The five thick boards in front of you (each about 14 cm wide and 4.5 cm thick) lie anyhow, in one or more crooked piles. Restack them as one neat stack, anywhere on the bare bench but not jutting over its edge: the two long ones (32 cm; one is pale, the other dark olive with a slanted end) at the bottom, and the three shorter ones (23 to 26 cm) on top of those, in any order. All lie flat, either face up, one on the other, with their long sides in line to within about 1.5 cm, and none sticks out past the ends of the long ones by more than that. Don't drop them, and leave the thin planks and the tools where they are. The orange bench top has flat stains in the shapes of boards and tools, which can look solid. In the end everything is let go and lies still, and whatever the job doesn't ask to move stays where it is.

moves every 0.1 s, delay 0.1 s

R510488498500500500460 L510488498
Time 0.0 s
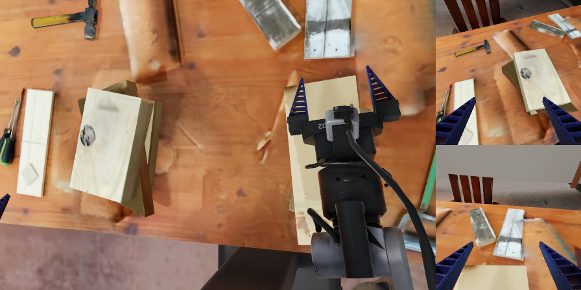C572 R501658282486525596599501514104e523651151 L344631232532558575592498462104e344590119

R520477496500500500460 L520477496
R525469496501500499460 L526473495
R524470496501500499460 L526473495
R525470496501500499460 L526473494
R525470496500501500460 L526473494
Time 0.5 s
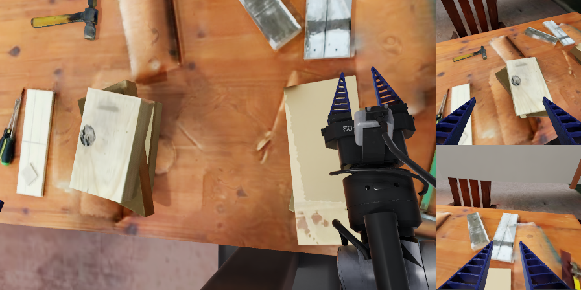C572 R510648280486525596599501514043e533647152 L352620231532558575593498463104e346586117

R515482497500501500474 L515485496
R505492499501500499492 L505496498
hold
hold
L502501500
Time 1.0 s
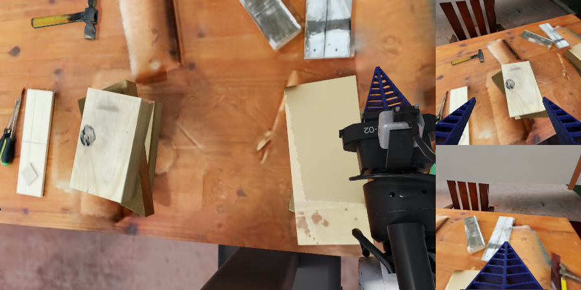C572 R516641279486525596599501514000e539643152 L358613230532558575593498462104e348584115

L502501500
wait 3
L500501500e500501500
L499502501500500499500e499505500
L498505502501499497500e498511501
L496508503501498495500e497517501
L495510504501498494500e497522503
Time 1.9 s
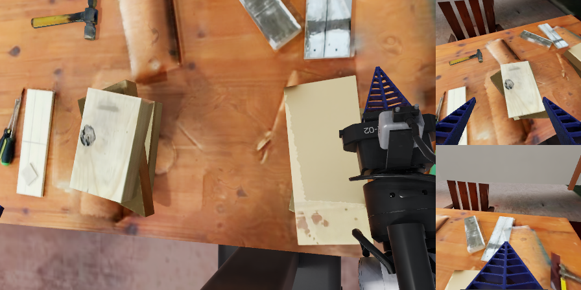C572 R516641279486525596599501514000e540643152 L359615230533557575592496462104e347587116

L495512506501498492500e496527505
L495515508502497490500e496532506
L498519510501498490500e496536509
L503523512500499489500e496539514
L509525515500501488500e496542517
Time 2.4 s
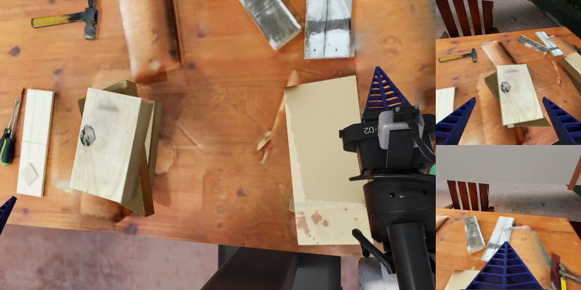C572 R516641279486525596599501514000e540643152 L359624234539551576592484464104e345602120

L516528518500502487500e498544522
L524530520499504486500e499544526
L534531522498506487500e500544532
L542531524497508488500e502543537
L552529524497511489500e503541542
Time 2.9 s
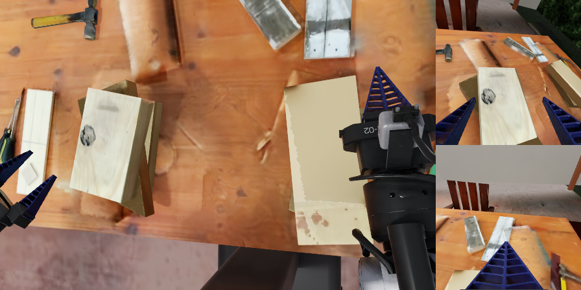C572 R516641279486525596599501514000e540643152 L372639243555543572583465457104e344623133

L560527523496513490500e506539546
L568523520496515492500e509535550
L574520517497517494500e512531553
L579518512497519497500e514526555
L581516506497520500500e516520557
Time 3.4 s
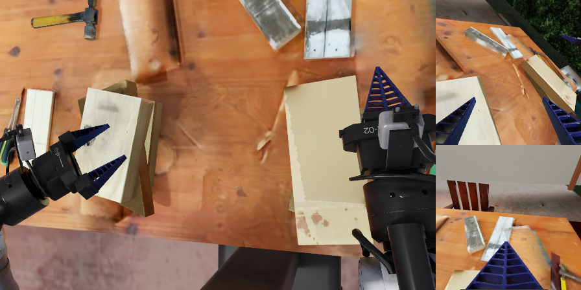C572 R516641279486525596599501514000e540643152 L406651254577538552564453440104e348641157

L581513500499521503500e518515557
L578512494500521505500e521510555
L574512488501521507500e522505554
L568514484503520510500e523500552
L560515482504519512500e524496549
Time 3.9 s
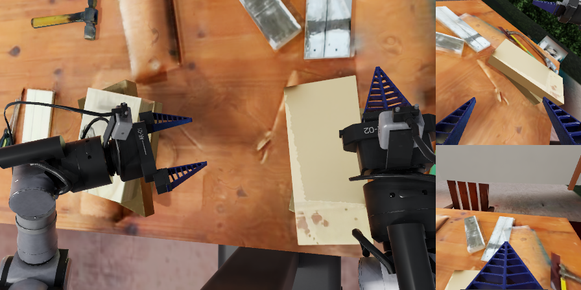C572 R516641279486525596599501514000e540643152 L445657252586546522543458420104e357647185

L552515481505518513500e524492546
L543517482507517514500e524489543
L535518483508516515500e523487538
L528518485509514515500e522486534
L522518489509512514500e520485529
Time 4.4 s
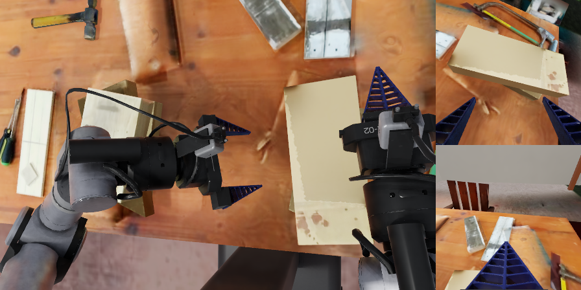C572 R516641279486525596599501514000e540643152 L469665243576565504524478406104e368642207

L515518492509510513500e518486524
L510516495509508512500e515487520
L507513497507506510500e513488517
L505511499506505508500e511490513
L502509501505503506500e508493509
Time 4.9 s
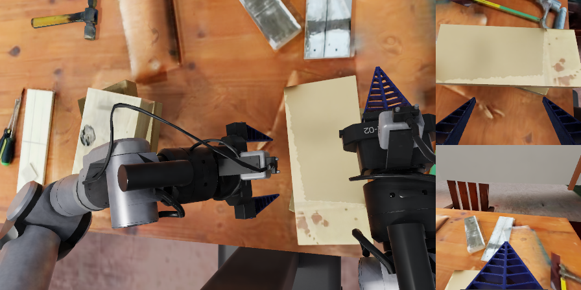C572 R516641279486525596599501514000e540643152 L475671240562578504511496401104e375636218

L501507501502502504500e505496505
L500505501e502498502
L499503501
L499503501
L499503501
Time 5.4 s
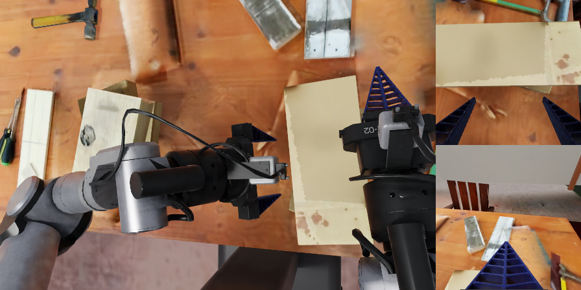C572 R516641279486525596599501514000e540643152 L476673240559580505509500400104e377634220

L499503501
L499502501
hold
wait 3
R500504500498499499500e501500501
R501514498495498497500e505498503
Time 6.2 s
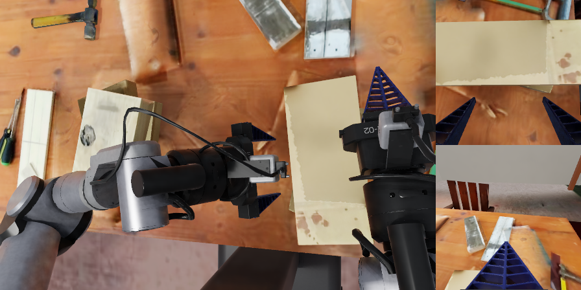C572 R516641279486525596599501514000e540643152 L476673240559581505509500400104e377634220

R504527496490496494500e510494504
R506539491484492491500e514491506
R508543486481489488500e517489508
R510544480480487487500e519487509
R510542474479484488500e520484509
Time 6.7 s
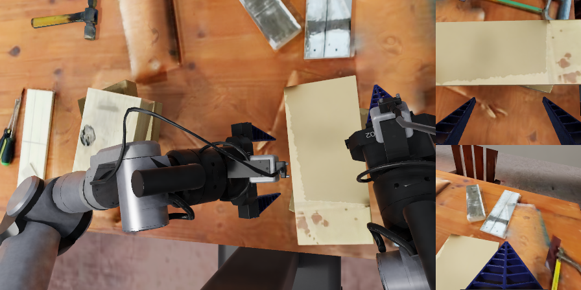C572 R517656275480547586596492527000e545640155 L476673240559581505509500400104e377634220

R511537468479482489500e520483510
R511529465480480490500e519482510
R510520464482480492500e518481511
R509511465484480495500e516482510
R507505467486481497500e514483510
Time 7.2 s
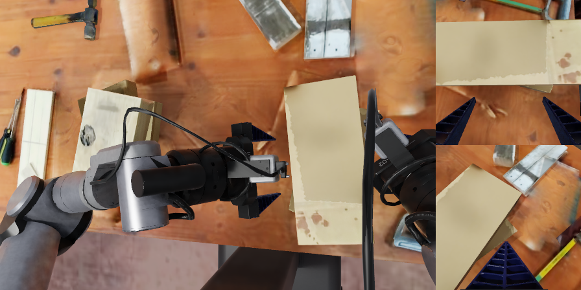C572 R521673257467578553577490563000e555631160 L476673240559581505509500400104e377634220

R506500473490484498500e511485508
R505498480493488499500e508489506
R504498489495494499500e504494504
R502499496e502498503
hold
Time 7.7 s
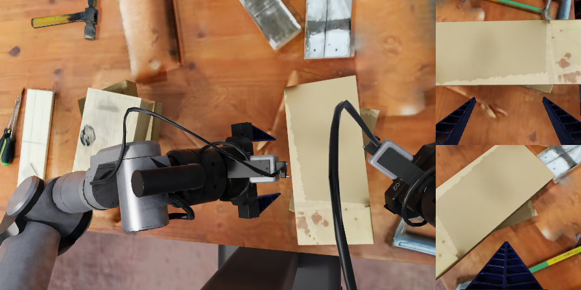C572 R523673245459587529557500582000e560624164 L476673240559581505509500400104e377634220

hold
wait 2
R498506500 L502506500
R496511500 L503511501
R495514501 L503514501
R496515501 L503515501
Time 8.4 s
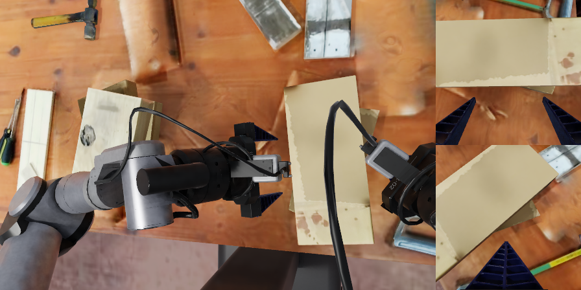C572 R522676244459587528558500582000e559625164 L477676240559581505509500400104e378635220

R495515500 L504515500
R495514500 L503515500
R496512500 L503512500
R495512500 L503512500
R493512499 L505511500
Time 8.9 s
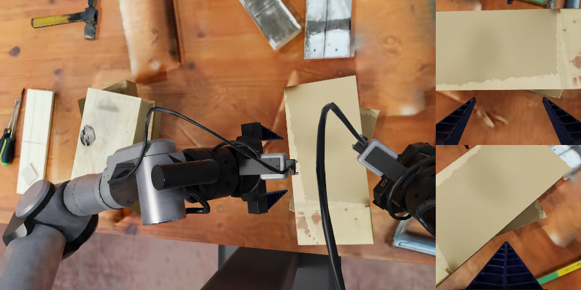C572 R520683245459587529558500582000e557628163 L478683241559581505509500400104e379637218

R495508499 L503508500
R493504499 L503504501
R491503500 L505503501
R492502500 L504502500
R493499500501498501500 L505498500501499499500
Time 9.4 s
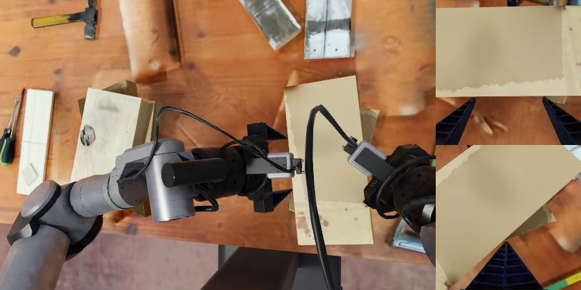C572 R517686244460587528558500582000e556630163 L480686241558581505509499400104e381638217

R490498499501498503500 L507494500501500497500
R490498499500498503500 L508493499501500497500
R488498498500498503500 L510491498501500496500
R485498498500498504500 L512489498501501495500
R485498497500498504500 L513488498501501495500
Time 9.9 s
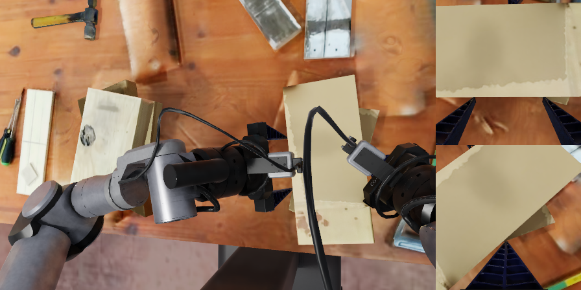C572 R516686245459587529557500582000e556630163 L480686241558581506510500400104e381638217

R485494498500498504500 L513484498501501495500
R485491498500498504500 L514481498501501495500
R484484498500498504500 L512473498501501495500e501491509
R485479498500498503500 L512466498501502495500e500488511
R485485498500497503500 L512471499502502494500
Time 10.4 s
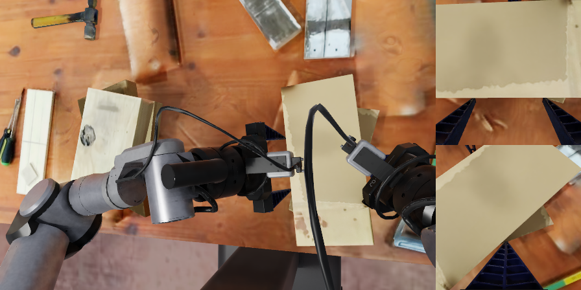C572 R516682245458586529557501582000e556629164 L480684241557582505510499401104e381637218

R486493498501497503500 L513480498502501494500
R487497497500498503500 L514484497502501494500
R487498497500498503500 L514485497501502494500
R487498496500497503500 L514485497501502494500
R487498497500497503500 L514485497501501494500
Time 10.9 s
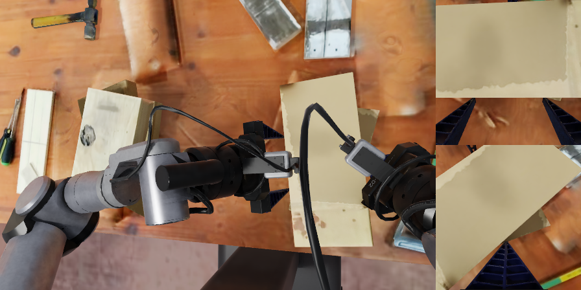C572 R515680245459586529557500582000e557629165 L479681241557582506510500400104e380636220

R487498497500498504500 L514486497501501495500
R487498497500498504500 L514486498501501495500
R481497497499498504500 L508485498501502496500
R475497496499497505500 L502485498501502497500
R471495497499496506500 L498484499502502497500
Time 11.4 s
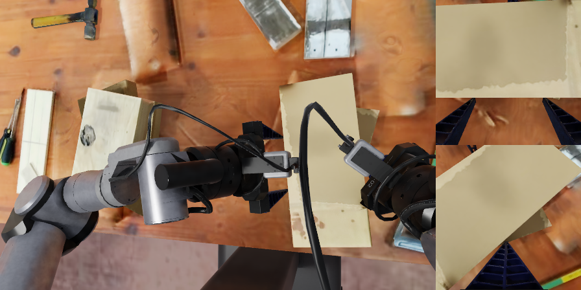C572 R514680244458586528557501582000e557629165 L478681241556582505509499400104e380635220

R471495496499497506500 L498484498502502498500
R471495496499497506500 L497484498501503498500
R475496496499497505500 L502485498501502497500
R476496497499497506500 L502486499502502497500
R473496496499497506500 L500487498502503498500
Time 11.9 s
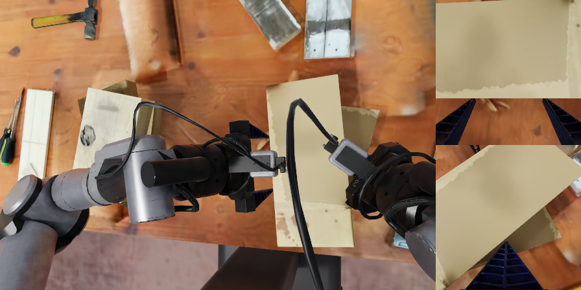C572 R507679244454585526556505583000e556630168 L471680241553585504508500400104e376633221

R471496496498497506500 L498487499502503498500
R471496497499496506500 L498487499502502498500
R471496497499496506500 L498488499501502498500
R471496496499497506500 L498488498501503498500
R471496496499497506500 L498488499502503498500
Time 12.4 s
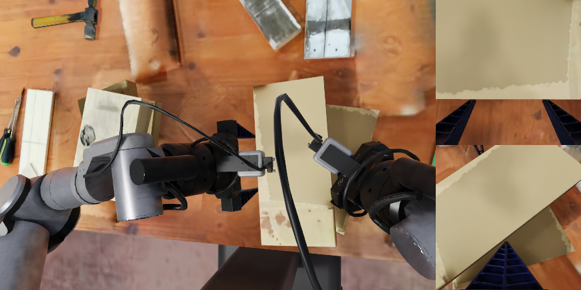C572 R501679243451584523554509584000e555632170 L465680241549587503506500400104e373631221

R475496496499497506500 L502488498502502497500
R476496497499497506500 L502488498502502497500
R473496496499497506500 L500488498501503497500
R472496496499497506500 L498489498501503498500
R472495496499497506500 L499489498502502498500
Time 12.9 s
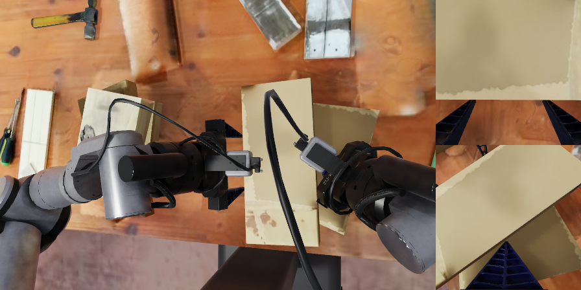C572 R493679243446582520552514584000e553634173 L457680241544590502504500400104e368629221

R472495496499497506500 L499489498502502498500
R472495496499497506500 L499489498501503498500
R472495496499497506500 L499490499501503498500
R476495497500497505500 L503489499502502497500
R476496497500498505500 L503490498502502497500
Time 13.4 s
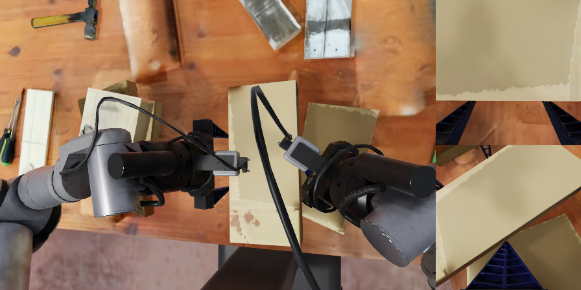C572 R486679242443580517550518584000e550636176 L450680241539592501502500400104e365627221

R474497497499498506500 L501491498502503498500
R472497496499497507500 L498492499501503498500
R472497497499497507500 L499493499501502498500
R472496497499497506500 L499493498502502498500
R472496497499498506500 L499493498502503498500
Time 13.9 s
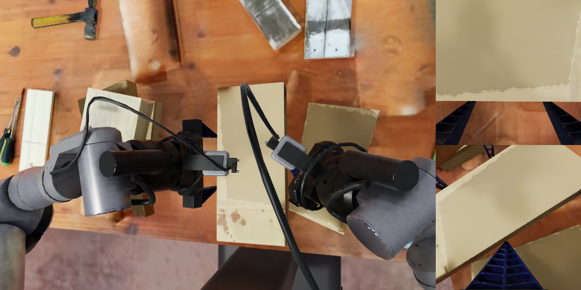C572 R479680242439578514548522585000e548639177 L443680241535594501501500400104e361626220

R472497497499498506500 L499493498502503498500
R478496497500498505500 L505493498501502497500
R478496498500498506500 L505494498501502497500
R475498498500498506500 L502496499501502497500
R473498497500497506500 L500497499501502498500
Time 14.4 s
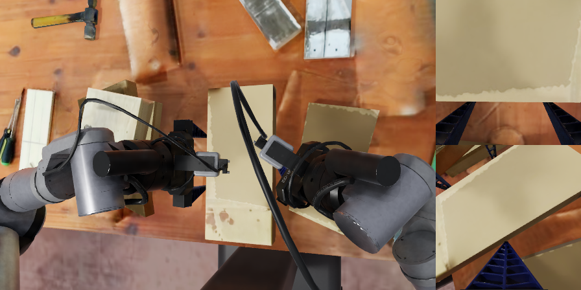C572 R473681241437576512547525585000e545641179 L437681241531595500499501400104e358624219

R473498497499497506500 L501496498502503498500
R473499497499498507500 L500497498502503498500
R473499497500498507500 L500498498501503498500
R473498497500498506500 L500498498501503498500
R475497497499498506500 L503497497501502498500
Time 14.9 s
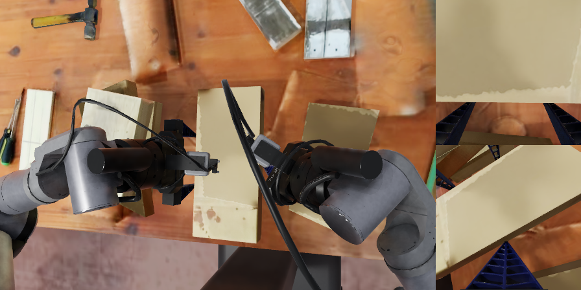C572 R466683241433574511545528585000e541643180 L430683242527596500497501400104e355623218

R475497497499497506500 L503498497501502498500
R475498497500497506500 L502499498501503498500e494494500
R473499497500498506500 L501500498502503498500e493494499
R474500498500498506500 L502499498502503498500
R475499498499498506500 L503499498501503497500
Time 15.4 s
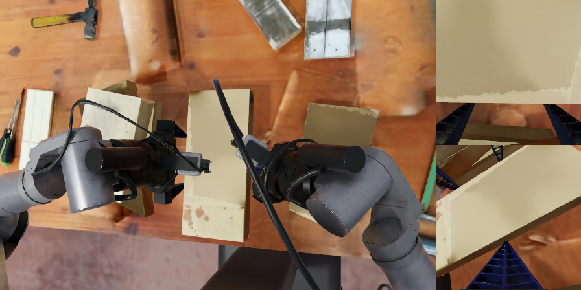C572 R459686240430571508542532585000e537646181 L423686242521598500496501400104e352621217

R478502498499498506500 L506503498501503497500
R481504499500499505500 L509507498501502496500
R483503499501499504500 L511506497501502496500
R485503499501499504500 L513506497500501495500
R486505500501499504500 L515508498500501495500
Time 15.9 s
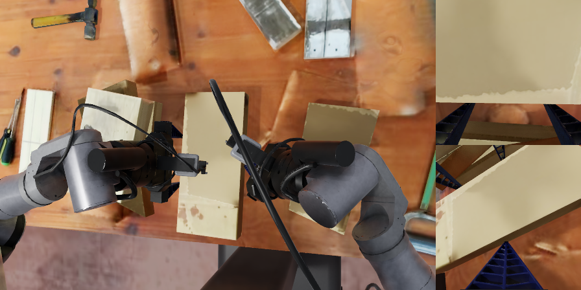C572 R455691239428570506540534585000e534648181 L419691242519598501494502400104e350621215

R487505500501500504500 L516508497500501495500
R488502499500500504500 L517505497500501495500
R488500499500499504500 L517502497500502495500
R487498499501499504500 L517501498501502495500
R489498499501499503500 L516500497500501495500
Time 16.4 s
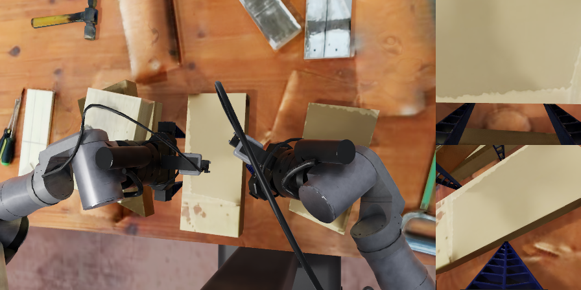C572 R455696239428569506540534585000e533648180 L419695242518598501494502400104e350623214

R490498498 L515500496500501496500
R493499498500500502500 L511500497500501497500
R495501498 L508500497499500498500
R498502498499500500500 L504500497
R500503498 L501501498499500499500
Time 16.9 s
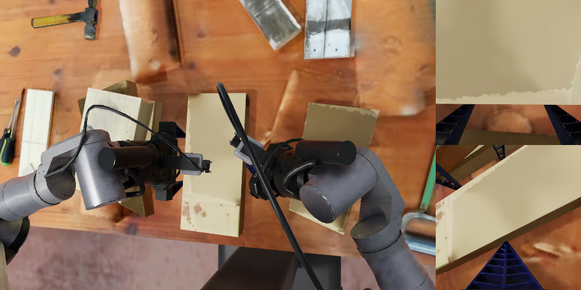C572 R455697240428569506540534585000e533648179 L419696242518598501494502400104e350623214

R504501498 L499499498
R507499498 L497497499
R510494500 L495492500
R510490500 L496488500
R509481500500500499540 L498479500501501500460
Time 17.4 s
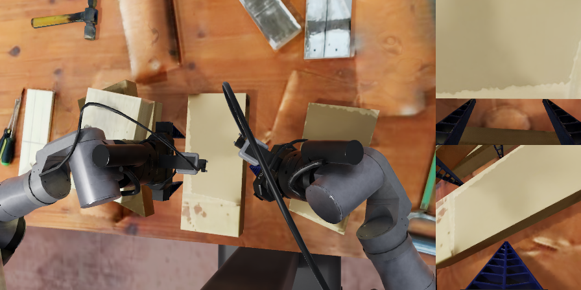C572 R457696239428569505540535585000e535648179 L417696242519598500495501400104e349622213

R507475499500500499540 L498472501501500500460
R503470501502500500540 L500469501502501499460
R502470501501500500540 L501469500501501499460
R485471505501500500540 L486469503501501499460
R468471509501500500540 L469469508502501499460
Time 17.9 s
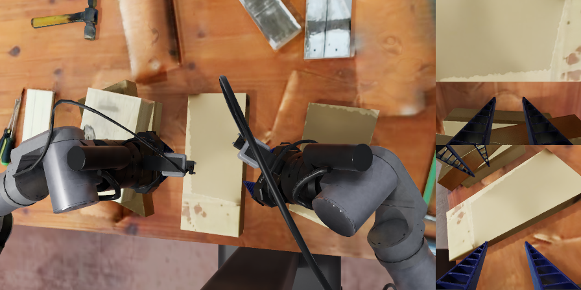C572 R460684238428569505540535584059e539645181 L416684241518598499495500400042e347617215

R458471508501498501528 L461470509501500500474
R459471508501498500514 L463471508501500500492
R460472508 L462472509
R459471508 L461472509e478466479
R460472508 L459472511e481466479
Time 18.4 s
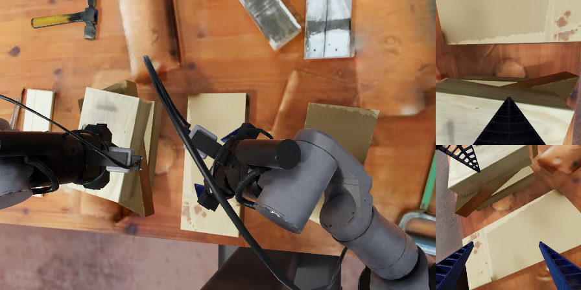C572 R439668242428570505541535584103e527644199 L396667245519598500493501400000e334601206

R460472509 L460472511
R460472509e478481536 L460472510
R460473508e480477536 L459472510
R477485505 L475484507
R493496502 L492495503
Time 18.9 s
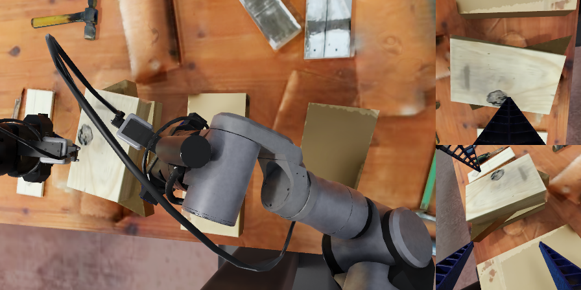C572 R420654246428569505540535585103e514638215 L376653249519598500493502400000e327587197

hold
hold
hold
L499501501499496499500e500501499
L495504503495486495500e499502498
L489508506490474491500e498504497
